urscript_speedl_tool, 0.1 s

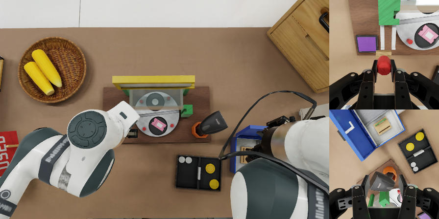R 235 567 -15, 0 100 0, -59 0 -81, 52. L -159 724 10, -4 100 -1, 100 4 0, 26. Camera 870, -1 99 13, 100 1 0

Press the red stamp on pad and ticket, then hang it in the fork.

speedl(in_tool([0.000, 0.000, 0.000, 0.00, 0.00, 0.00]), a=5) # right
rq_move(103) # right
speedl(in_tool([0.000, 0.000, 0.000, 0.00, 0.00, 0.00]), a=5) # left
rq_move(255) # left
